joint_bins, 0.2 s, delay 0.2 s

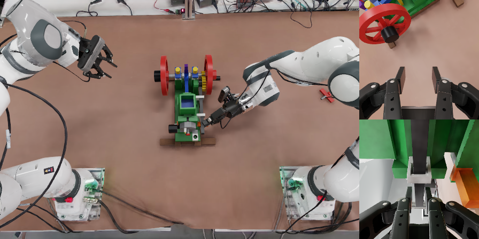R joints 17 35 14 -132 87 97 -75, 247 -62 130, -49 87 1, 0 1 -100, 21. L joints 16 -21 -28 -139 -41 118 131, 423 320 300, -1 -42 -91, -86 47 -21, 43. Camera -47 30 1042, 33 2 -94, -1 -100 -3

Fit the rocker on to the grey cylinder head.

128 128 128 128 128 128 128 70 128 128 128 128 128 128 128 125
